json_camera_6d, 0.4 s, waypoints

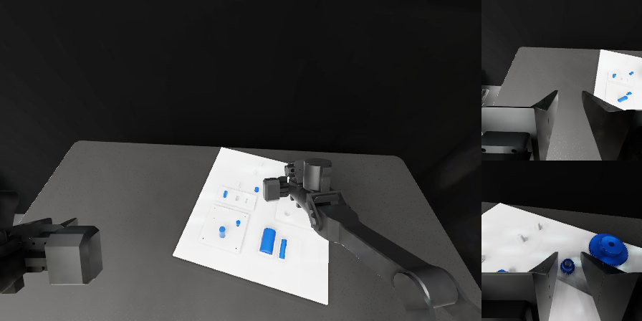R 142 54 653, -16 -27 95, 99 -9 14, 28. L -261 93 304, -7 -18 98, 100 3 8, 32. Camera 581, 6 -62 -78
{"right": {"position": [0.142, 0.054, 0.653], "rotation": [-0.045, -0.959, -0.279, 0.986, -0.088, 0.145], "gripper": 0.028}, "left": {"position": [-0.261, 0.093, 0.304], "rotation": [0.040, -0.983, -0.180, 0.997, 0.027, 0.076], "gripper": 0.032}}

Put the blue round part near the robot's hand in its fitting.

{"right": {"position": [0.140, 0.066, 0.668], "rotation": [-0.045, -0.960, -0.276, 0.985, -0.089, 0.148], "gripper": 0.029}, "left": {"position": [-0.261, 0.093, 0.304], "rotation": [0.040, -0.983, -0.180, 0.997, 0.027, 0.076], "gripper": 0.032}}
